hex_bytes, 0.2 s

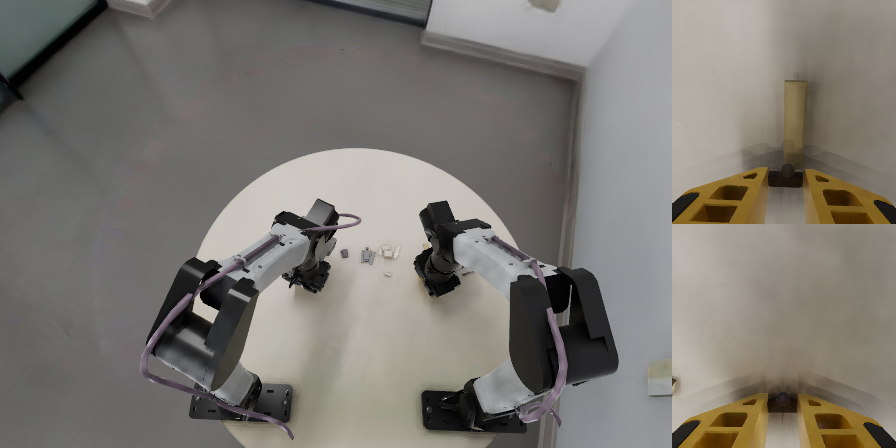R 217 824 275, 0 100 -1, 40 -1 -92, 13. L -62 809 274, -1 100 -1, 91 0 -41, 16. Camera 835, 0 89 46, 100 0 0

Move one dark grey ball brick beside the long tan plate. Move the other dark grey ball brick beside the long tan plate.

7FA7FD800800800800E8580181A83A800800800E1F
